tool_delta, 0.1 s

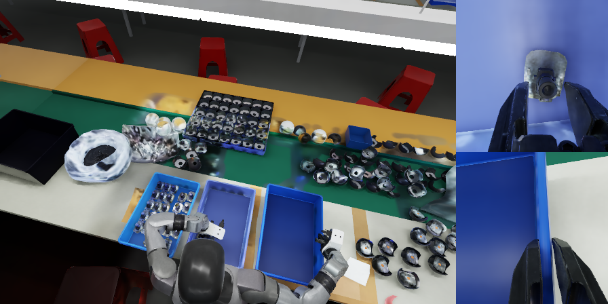R 429 984 334, 6 60 80, 96 18 -21, 11. L -55 1075 356, 16 99 -7, -38 0 -92, 30. Camera 1120, 3 79 62, 100 -3 0

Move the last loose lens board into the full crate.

R500500500500500500489 L498503507499500500501
